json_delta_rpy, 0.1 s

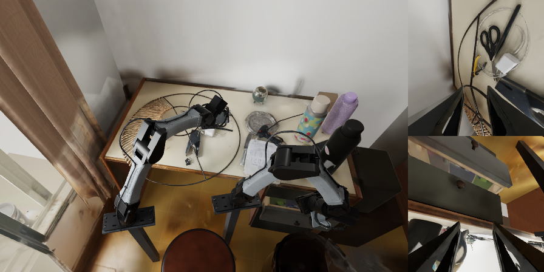R -49 -515 18, 56 -8 -82, -8 99 -14, 56. L 389 -168 138, 73 -10 -68, -68 4 -73, 40. Camera -388 -13 969, 62 -11 -78, -17 -98 0

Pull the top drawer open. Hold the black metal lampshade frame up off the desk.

{"right": {"position": {"x": -2.5, "y": -8.0, "z": -9.0}, "rotation": {"roll": 2.2, "pitch": -0.2, "yaw": -3.3}, "grip": 0.56}, "left": {"position": {"x": 5.0, "y": -7.0, "z": -9.0}, "rotation": {"roll": 1.3, "pitch": -0.4, "yaw": -1.7}, "grip": 0.41}}
